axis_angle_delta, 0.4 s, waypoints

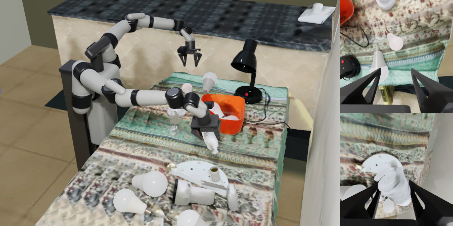R 614 -252 221, 21 20 -96, 97 8 23, 63. L 311 462 139, 14 -33 -93, -96 19 -21, 74. Camera 888 -1449 1169, -28 77 -56, 94 34 0

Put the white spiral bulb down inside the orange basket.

right position: 2.2 15.9 1.0; rotation: 0.97 -0.04 0.22 7.4; gripper: 5.7
left position: 0.0 0.0 0.0; rotation: 0.76 -0.07 0.65 0.1; gripper: 7.4
